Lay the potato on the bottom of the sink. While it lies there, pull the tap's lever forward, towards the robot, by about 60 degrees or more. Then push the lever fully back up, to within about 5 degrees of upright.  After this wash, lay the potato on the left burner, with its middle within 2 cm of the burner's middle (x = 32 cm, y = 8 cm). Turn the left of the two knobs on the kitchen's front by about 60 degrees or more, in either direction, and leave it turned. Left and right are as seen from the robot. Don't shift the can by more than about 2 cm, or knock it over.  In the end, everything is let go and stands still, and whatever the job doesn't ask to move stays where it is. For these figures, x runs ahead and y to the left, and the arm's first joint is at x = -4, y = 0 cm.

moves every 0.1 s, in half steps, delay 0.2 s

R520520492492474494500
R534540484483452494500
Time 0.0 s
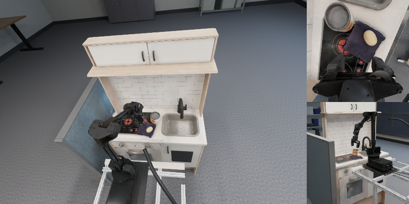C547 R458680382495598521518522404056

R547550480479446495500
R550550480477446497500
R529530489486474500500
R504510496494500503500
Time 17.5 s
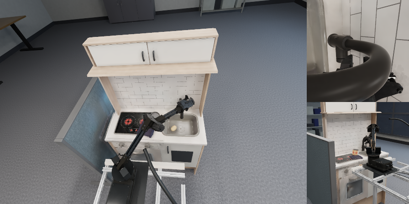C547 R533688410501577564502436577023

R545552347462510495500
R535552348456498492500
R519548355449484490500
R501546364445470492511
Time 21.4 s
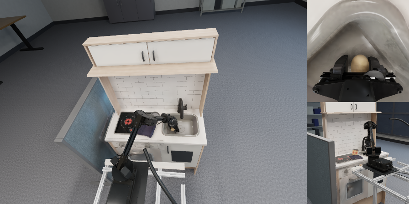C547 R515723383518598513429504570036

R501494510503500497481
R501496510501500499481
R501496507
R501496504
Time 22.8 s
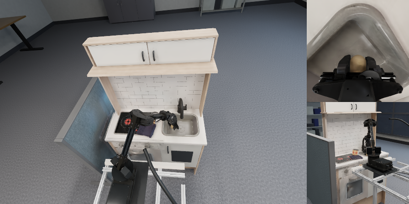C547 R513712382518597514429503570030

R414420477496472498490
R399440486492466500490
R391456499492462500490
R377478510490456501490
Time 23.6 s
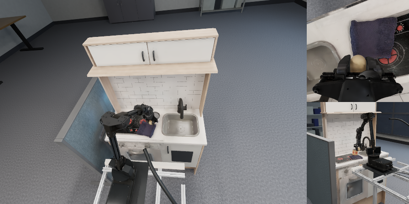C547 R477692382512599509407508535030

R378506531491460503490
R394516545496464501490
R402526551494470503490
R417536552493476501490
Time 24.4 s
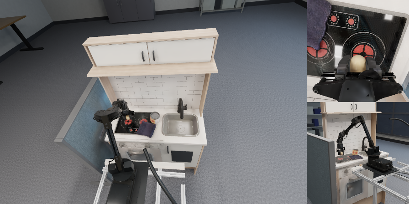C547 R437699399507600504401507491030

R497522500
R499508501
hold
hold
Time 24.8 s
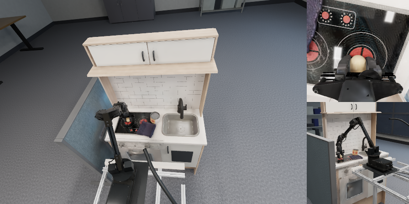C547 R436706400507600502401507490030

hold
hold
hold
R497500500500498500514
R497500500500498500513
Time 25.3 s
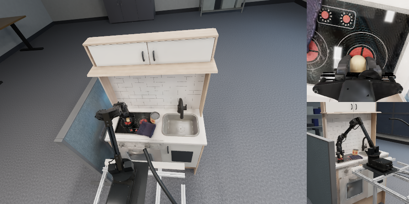C547 R436706400507600503401507490030

R499502499500500500509
hold
hold
hold
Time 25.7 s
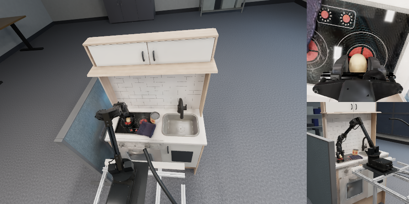C547 R436706400507600503401507490042

R500486500
R500470500
R496446484503500500500
R494428473507502502500
R485438429511504506507
R479460391514504506507
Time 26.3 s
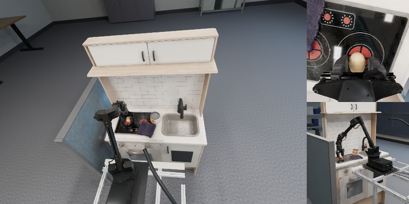C547 R436700399507600504401507490042

R475470375515506507509
R472470378517506509506
R476486385520506512505
R476500390524506513500
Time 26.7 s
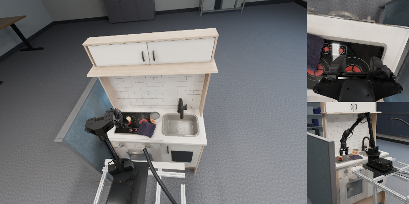C547 R431692374502599514400502496053

R481520408524508513500
R482534426526506516500
R488552459525508515500
R492566483524508511500
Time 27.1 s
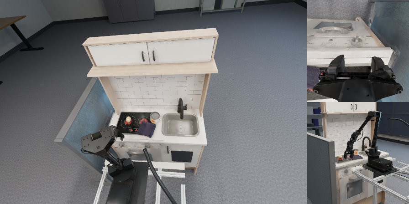C547 R426695359493595530400492503055

R497580497518510508500
R501586499517510506500
R503580500513510505500
R504574499510508502500
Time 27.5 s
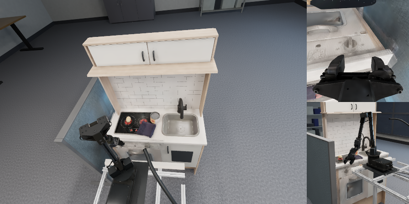C547 R423706359485583553403479507055

R501560507510506502500
R500552514508506503500
R500538517508506506500
R501534518507506504500
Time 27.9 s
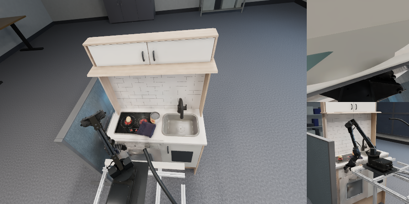C547 R423719360485578561404475508055

R501520513
R501508504
R501500504500502503470
R501500504500502503470
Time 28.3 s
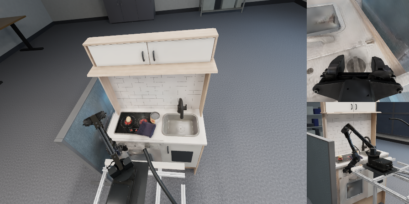C547 R422724362484575564404473508055

R503500506501502501483
R501498507501502501486
R500498506501502501486
R501498504501502501486
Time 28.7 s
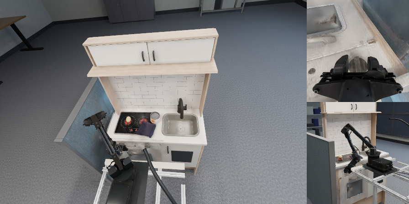C547 R423725362485575564404473510039

R501498504
R501498504
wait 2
R500500503499500490490
R503500503498502480490
R499500501495500460490
R500502500494498445490
R497498503494498442490
R496498504496498440490
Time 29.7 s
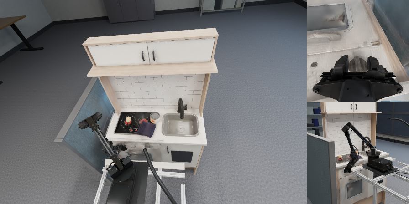C547 R423724362501578563401493510039

R498498504496498440490
R498498504494498442490
R498498504496498440490
R500498506496496438490
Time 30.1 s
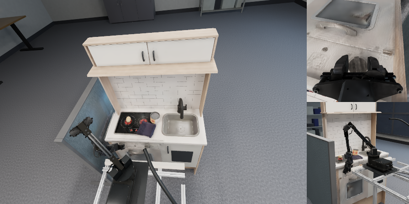C547 R424722362536572559408538510039

R500498506496498438490
R501498504497500439490
R501498504498500452490
R501498504499498465490
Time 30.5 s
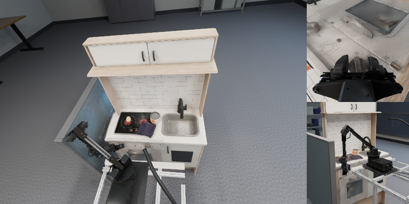C547 R424720362565552555435575507039

R501498504500498483490
R501500504
R501498504
R501498504
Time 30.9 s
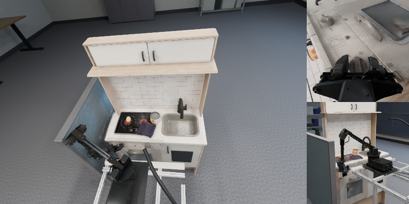C547 R424719362574538555451587505039

R501500504
R501500504
R501498504
R500498506
R501500504501500499514
R501500504501500499513
R500500503501500499509
hold
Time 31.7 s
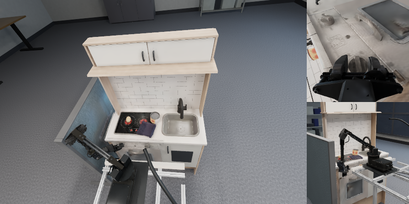C547 R424719363575537555452587507051

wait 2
R495498491
R490494487
R479482478499498501500
R471472470498498504500
R472442477497500517500
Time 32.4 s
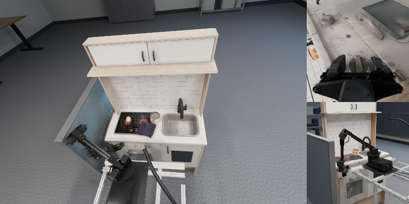C547 R424718362575537555452587507051

R483418483497504525500
R486404488496506534500
R490402490495506535500
R493422493496506528500
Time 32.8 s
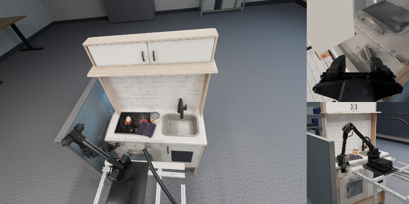C547 R420707358572546553442581509051

R496444493497504523500
R500472494497500511500
R503490497
R506500497
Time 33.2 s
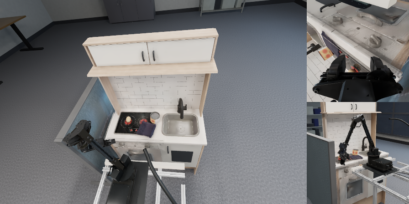C547 R418693356564558550429570509051

R507500496
R507500496
R506498497
hold
hold
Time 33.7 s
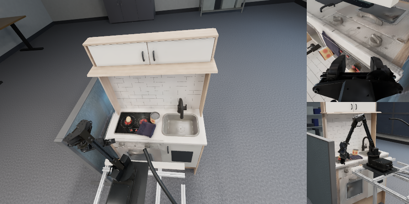C547 R418693356564559550429570509051

hold
hold
hold
hold
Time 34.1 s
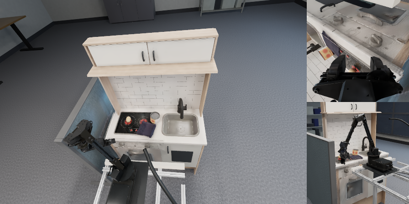C547 R418693356563559550429570508051

hold
hold
hold
hold
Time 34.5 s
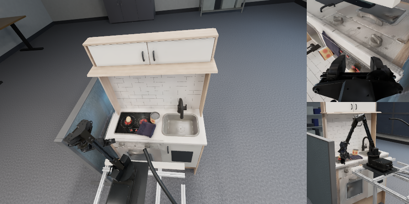C547 R418693356563559550429570508051

hold
hold
hold
hold
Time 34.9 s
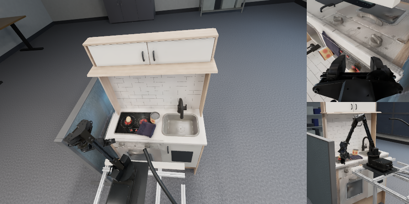C547 R418693356563559550429570508051

hold
hold
hold
hold
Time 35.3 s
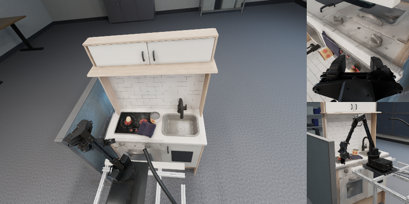C547 R418693356563559550429570508051

done
